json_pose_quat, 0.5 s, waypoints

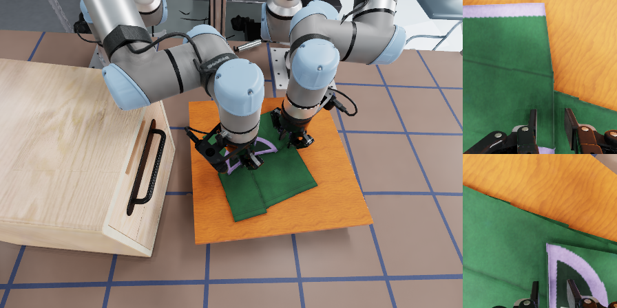R 511 78 143, -9 10 -99, -74 -67 0, 31. L 436 219 127, -9 11 -99, 78 62 0, 31. Camera 809 14 713, -48 6 -87, 2 100 6
{"right": {"position": [0.511, 0.078, 0.143], "rotation": [0.027, -0.912, 0.405, 0.062], "gripper": 0.031}, "left": {"position": [0.436, 0.219, 0.127], "rotation": [0.065, -0.435, -0.898, -0.030], "gripper": 0.031}}

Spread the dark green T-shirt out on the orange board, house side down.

{"right": {"position": [0.510, 0.079, 0.136]}, "left": {"position": [0.436, 0.220, 0.120], "rotation": [0.066, -0.434, -0.898, -0.030]}}
